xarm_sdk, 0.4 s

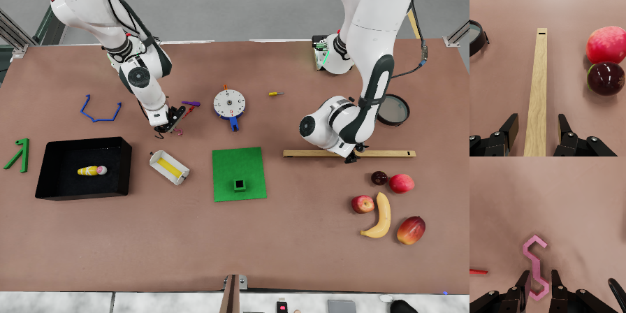R 352 -284 21, 1 1 -100, 85 -52 1, 29. L 486 525 50, 1 77 -64, 100 -2 0, 51. Camera 819 26 939, -33 -2 -94, 0 100 -2
right.set_servo_cartesian([351.7, -283.9, 20.7, 179.7, -0.6, 58.6])
right.set_gripper_position(272)
left.set_servo_cartesian([485.8, 525.2, 49.8, 180.0, -50.0, 89.1])
left.set_gripper_position(480)

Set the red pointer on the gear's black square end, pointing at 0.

right.set_servo_cartesian([333.4, -271.5, 80.3, 179.7, 0.2, 37.4])
right.set_gripper_position(277)
left.set_servo_cartesian([485.7, 525.2, 49.9, 179.9, -50.0, 89.2])
left.set_gripper_position(475)
